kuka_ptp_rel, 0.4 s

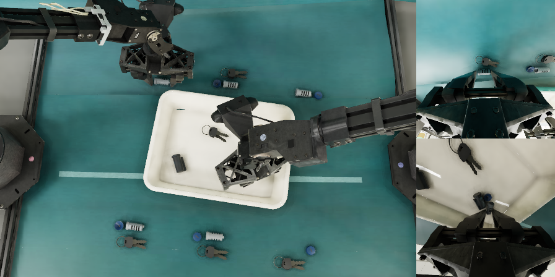R joints 2 20 19 1 53 67, -14 -84 19, 0 -3 -100, 41 -91 3, 15. L joints 31 21 17 0 53 -55, 197 123 17, -1 2 -100, -8 -100 -2, 41. Camera -179 -3 797, 29 2 -96, 2 -100 -2

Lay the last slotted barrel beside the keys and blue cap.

R: PTP_REL {A1 9.89, A2 -9.69, A3 1.91, A4 -0.72, A5 7.67, A6 -10.86}
R: GRIP(8.3)
L: PTP_REL {A1 -4.64, A2 -3.68, A3 -8.00, A4 0.02, A5 12.38, A6 1.57}
L: GRIP(35.2)
